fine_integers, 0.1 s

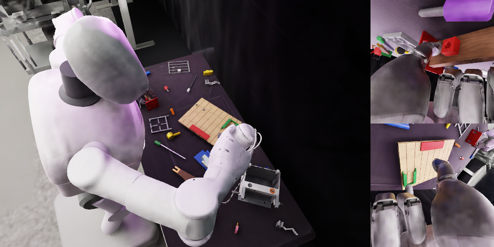R 487 -141 181, -27 38 -88, -94 7 32, 60, tips -59 -60 199, -56 -133 199, -27 -77 97, -7 -80 91, 11 -88 81. L 281 297 29, 26 -42 -87, 96 20 19, 11, tips -44 85 189, -44 104 190, -27 77 97, -6 80 92, 12 87 83. Camera 120 -559 1063, 22 52 -83, 92 -40 -1
48740,-14084,18118,-19698,22639,7469,6005,-5866,-5953,19872,-5639,-13278,19902,-2705,-7724,9654,-662,-7988,9095,1100,-8801,8095,28065,29727,2906,17150,20131,-2169,1057,-4376,8514,18927,-4427,10370,18990,-2724,7714,9715,-649,8046,9238,1196,8741,8315

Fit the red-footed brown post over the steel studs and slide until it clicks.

48745,-14087,18122,-19693,22644,7474,6008,-5866,-5954,19872,-5641,-13282,19902,-2704,-7723,9655,-662,-7989,9095,1099,-8801,8095,28075,29709,3903,17152,20093,-2147,0,-4372,8520,18920,-4425,10367,18989,-2724,7714,9715,-649,8046,9238,1196,8741,8315
